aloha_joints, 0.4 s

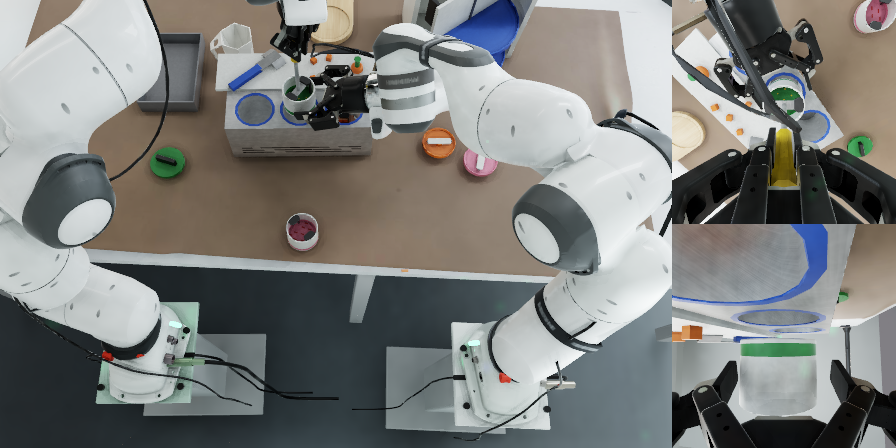R joints 36 6 0 -127 104 139 51, 467 77 170, 16 90 -41, -98 18 1, 87. L joints -19 3 -23 -91 6 93 83, 467 72 319, 4 6 -100, -84 54 0, 18. Camera -187 -27 1094, 37 1 -93, 6 -100 1
[-0.333, 0.047, -0.409, -1.583, 0.104, 1.629, 1.455, 0.20, 0.631, 0.106, -0.001, -2.211, 1.821, 2.433, 0.892, 0.99]

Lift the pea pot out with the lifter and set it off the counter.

[-0.333, 0.047, -0.409, -1.583, 0.104, 1.629, 1.458, 0.00, 0.635, 0.131, 0.002, -2.186, 1.831, 2.440, 0.884, 1.00]
